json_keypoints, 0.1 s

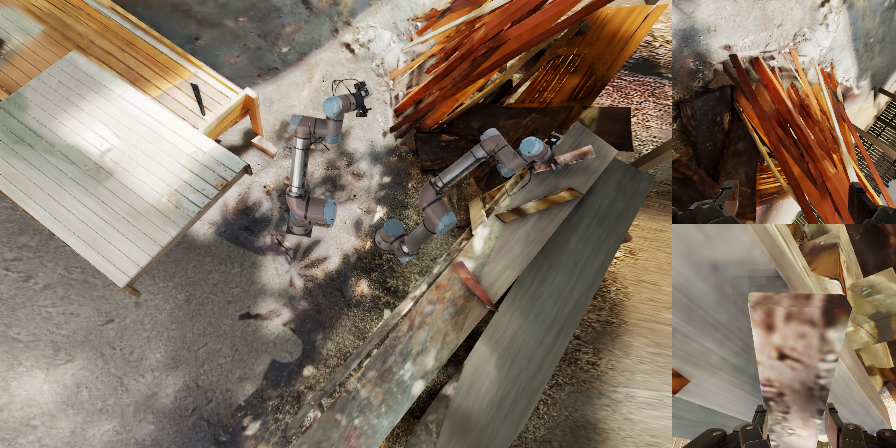R 241 -889 447, 29 -75 -59, 92 39 -5, 49. L 367 16 490, 70 -51 -50, 68 25 69, 87. Camera -804 84 1822, 37 -1 -93, 16 -98 8
{"right": {"points": [206.7, -798.4, 518.0, 209.4, -902.3, 448.7, 272.9, -875.1, 445.0]}, "left": {"points": [282.5, 76.9, 549.9, 402.9, 29.4, 527.0, 330.6, 2.3, 453.0]}}

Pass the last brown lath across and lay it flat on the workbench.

{"right": {"points": [167.5, -820.9, 517.7, 176.5, -919.3, 448.0, 204.6, -912.4, 447.9]}, "left": {"points": [282.7, 77.0, 549.9, 403.2, 29.6, 527.3, 330.8, 2.5, 452.9]}}
